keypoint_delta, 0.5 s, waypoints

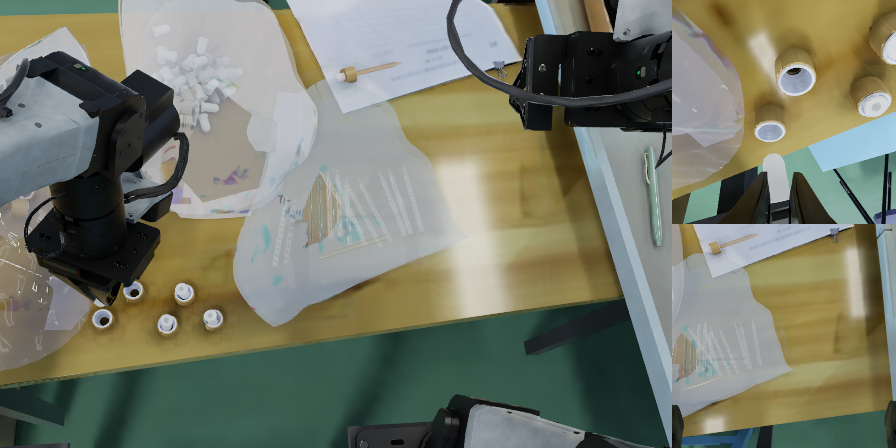R 274 405 298, -2 89 46, 100 -2 7, 98. L -130 647 176, -2 94 -33, 94 -9 -33, 13. Camera 719, 16 91 38, 99 -17 0

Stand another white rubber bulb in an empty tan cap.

R500500500 L498500499495499499505499495
